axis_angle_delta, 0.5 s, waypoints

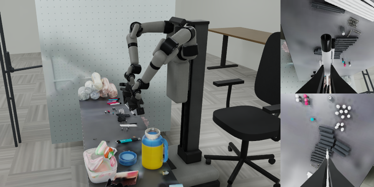R 349 -38 101, 29 -11 -95, -95 -19 -27, 2. L 337 59 86, 14 -49 -86, 98 16 7, 9. Camera 856 1708 826, -31 -89 -34, -94 33 0

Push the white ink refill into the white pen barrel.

right position: -0.2 0.9 -0.1; rotation: 0.66 -0.71 -0.25 0.1; gripper: 0.0
left position: 0.0 0.0 0.1; rotation: -0.65 -0.75 0.16 0.3; gripper: 0.2
